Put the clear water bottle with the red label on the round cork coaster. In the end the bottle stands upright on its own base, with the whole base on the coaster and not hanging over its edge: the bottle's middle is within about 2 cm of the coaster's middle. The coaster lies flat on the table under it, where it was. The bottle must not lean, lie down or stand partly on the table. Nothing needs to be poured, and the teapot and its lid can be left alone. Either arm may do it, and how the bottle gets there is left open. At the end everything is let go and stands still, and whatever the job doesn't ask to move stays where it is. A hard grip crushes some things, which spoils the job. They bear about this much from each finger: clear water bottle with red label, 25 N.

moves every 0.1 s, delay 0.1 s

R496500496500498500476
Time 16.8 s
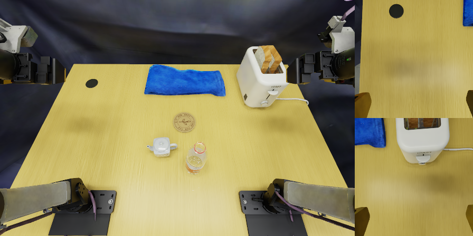C561 R587582328499589546600501499095 L410581328500588548600500500094

R492501493501496500476
R481502482502491501487
R470502472504486502500
R455502460506478503500
R446502452507473504500
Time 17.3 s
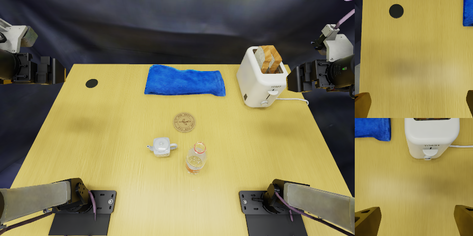C561 R584584324497589546600501504071 L410581328500588548600500500094

R440506448507470504500
R438508446507469505500
R439512445506469505500
R440513447505471506500
R445513450505475505500
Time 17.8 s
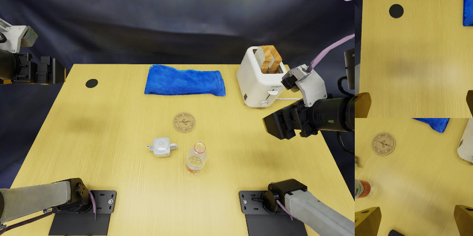C561 R557587299470582548587502550071 L410581328500588548600500500094

R449514454505480505500
R457513464505487504500
R464510473506493505500
R472505485506500506500
R476503490506501507500
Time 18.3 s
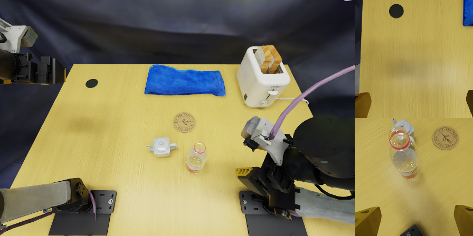C561 R536594277450580534556501583071 L410581328500588548600500500094

R482500496505503506500
R486500499504503505500
R492498503502504504500
R496498504502504502500
R498498504502504502500
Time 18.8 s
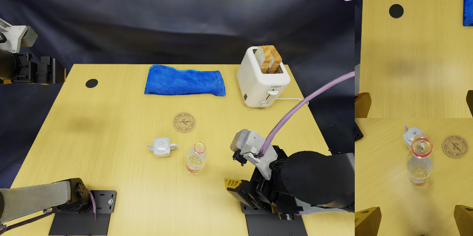C561 R530595273445576535554500584071 L410581328500588548600500500094

R498498504502503501500
R499499503
R499499503
R499499502
hold
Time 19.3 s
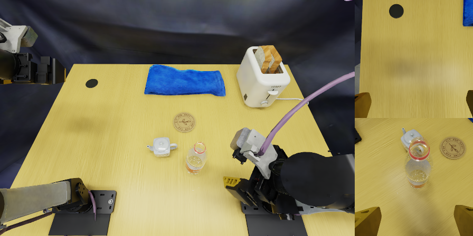C561 R530595274446575537556500583071 L410581328500588548600500500094

hold
hold
hold
hold
R490506509
R479512518
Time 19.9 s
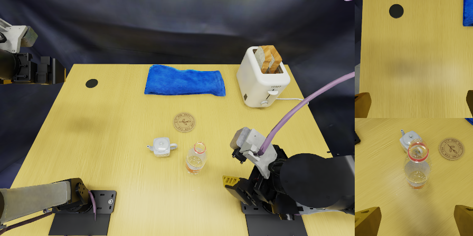C561 R530595274446575538557499582071 L410581328500588548600500500094

R476513519
R470511515499495501495
R468506511499493503495
R469504511499493504495
R473504510499494503500
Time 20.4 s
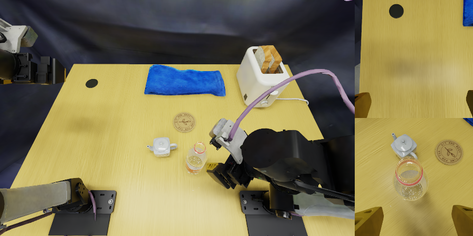C561 R522601283450576540561498580066 L410581328500588548600500500094

R477502508500494503500
R484500504500495503500
R487499503500495503495
R489499503499496503495
R489501503499497502495
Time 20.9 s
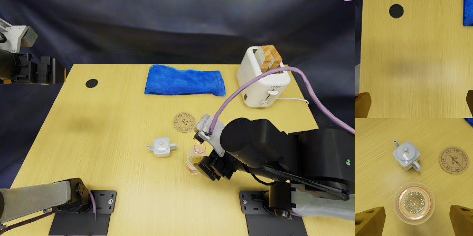C561 R515604286449576539559498581062 L410581328500588548600500500094

R489502503499497502495
R490501502499496502495
R490501503499497502495
R492500502499497501495
R494500500499497501495
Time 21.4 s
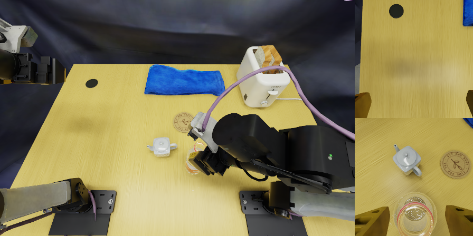C561 R512605288448576539559499581053 L410581328500588548600500500094

R496498499499497501500
R497497499499497502500
R498497499499497501500
R498497498499497501500
R498498498
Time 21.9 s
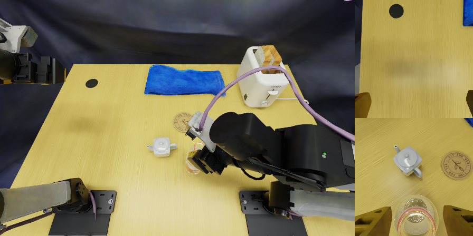C561 R511605289448576538558499581050 L410581328500588548600500500094

R498497498
R499497499
R499497500
R499497501
R500497501
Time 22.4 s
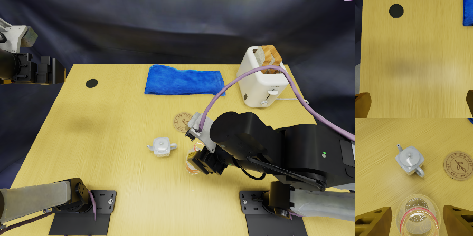C561 R511605288447577537556500583050 L410581328500588548600500500094

R499497501
R500498500
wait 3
R500500500500500500495
R500500500500500500495
R500500500500500500495
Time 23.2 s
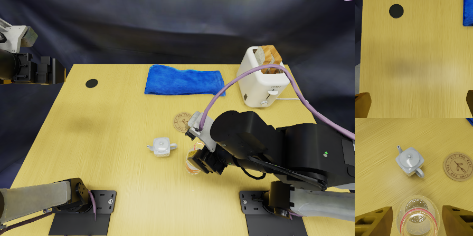C561 R511605288447576537556500583048 L410581328500588548600500500094

R500500500500500500495
R500500500500500500495
R500500500500500500495
R500500500500500500495
R500500500500500500495
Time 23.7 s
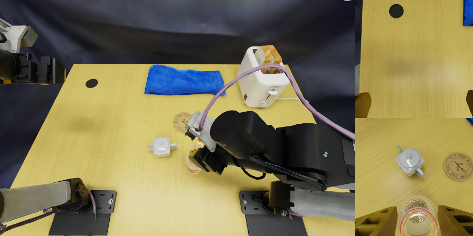C561 R511605288447576537556500583039 L410581328500588548600500500094

R500500500500500500495
R500500500500500500495
R500500500500500500495
R500500500500500500495
R500500500500500500495
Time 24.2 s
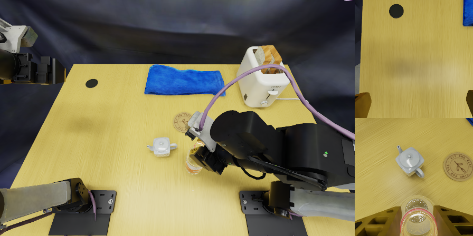C561 R511605288447576537556500583030 L410581328500588548600500500094

R500500500500500500495
R500500500500500500495
R500500500500500500495
R500500500500500500495
R500495500500501500508
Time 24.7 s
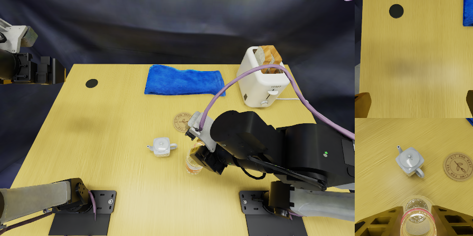C561 R511605288447576537556500583027 L410581328500588548600500500094

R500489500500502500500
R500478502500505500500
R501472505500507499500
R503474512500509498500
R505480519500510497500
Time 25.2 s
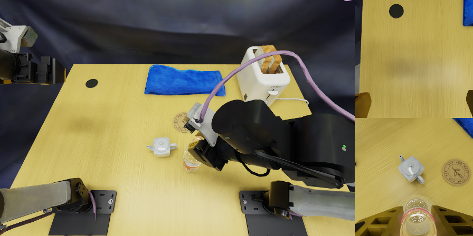C561 R509597289445575538558501582027 L410581328500588548600500500094

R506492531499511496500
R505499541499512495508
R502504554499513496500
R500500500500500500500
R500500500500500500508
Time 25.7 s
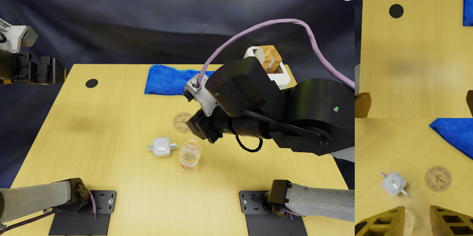C561 R509591302453575546570500571024 L410581328500588548600500500094

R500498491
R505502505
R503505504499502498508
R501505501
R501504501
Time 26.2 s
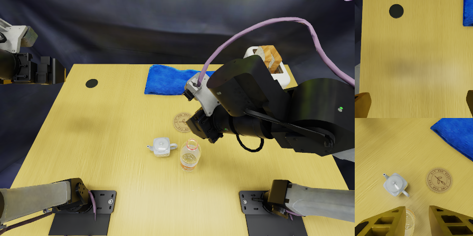C561 R509590302451574546569501572022 L410581328500588548600500500094

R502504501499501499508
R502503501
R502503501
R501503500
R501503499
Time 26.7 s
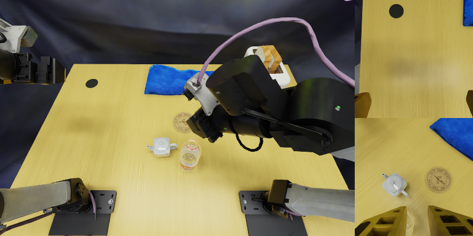C561 R509590303452575546570501572020 L410581328500588548600500500094

R501503499
R502498498500500499540
R502494496500499499540
R507491488500498499532
R511488482500497500511
R519493468501494500506
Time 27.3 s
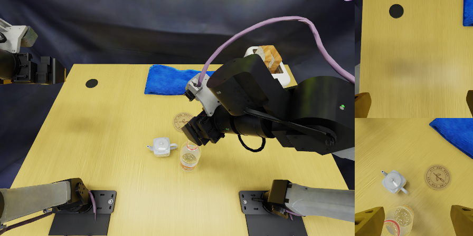C561 R510590301453576545569500572067 L410581328500588548600500500094

R526497458501493500500
R531506454501493500500
R532516457500495497500
R528520467500497496500
R523519475500499496500
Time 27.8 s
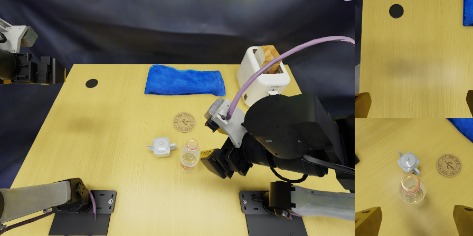C561 R519589284446575538559501581070 L410581328500588548600500500094

R517515486501501497500
R513511492502502498500
R508507499502503499500
R506504501502503499500
R504502503502503499500
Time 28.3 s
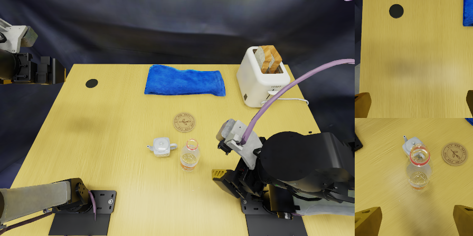C561 R524593277446576536557501582070 L410581328500588548600500500094

R503502502
R502502502
R502502502
R502502502
R501501502
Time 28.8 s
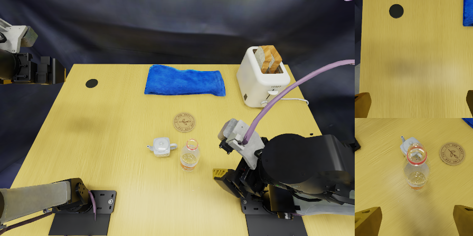C561 R525593277447576538558500581070 L410581328500588548600500500094

R501501501
hold
hold
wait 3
R489507507
R479515514
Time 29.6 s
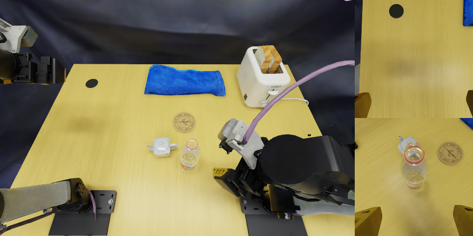C561 R525594278448576539559499581070 L410581328500588548600500500094

R475516515
R468514516499497502495
R466508514500496505495
R467506515500496505500
R470504512500495505500
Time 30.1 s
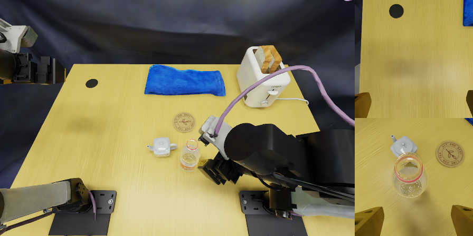C561 R518602285453578540561497579066 L410581328500588548600500500094

R474501510500496505500
R480499506500496505500
R483500504500496504495
R485500504500497503495
R486501505499497502495
